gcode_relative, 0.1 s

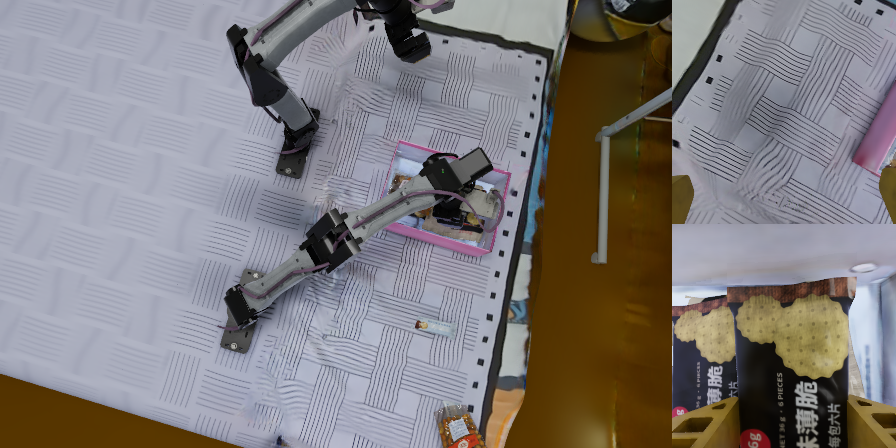R 440 140 80, 46 0 -89, -2 -100 0, 50. L 218 407 321, 44 26 -86, 51 -86 0, 94. Camera 215 -168 1097, -5 19 -98, 96 27 0

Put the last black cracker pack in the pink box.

T1 G91 G1 X0.0 Y0.0 Z0.0 A0.0 B0.0 C0.0 S63.5
